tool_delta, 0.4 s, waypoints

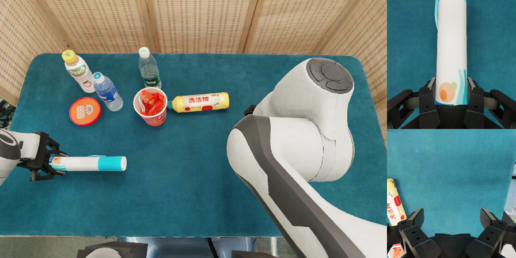R 131 621 200, -18 98 0, -2 0 -100, 85. L -424 785 189, 31 95 0, 1 0 -100, 44. Camera 861, 0 93 37, 100 0 0

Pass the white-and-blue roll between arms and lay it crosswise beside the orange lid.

R500499501500500500499 L482499525500500500460
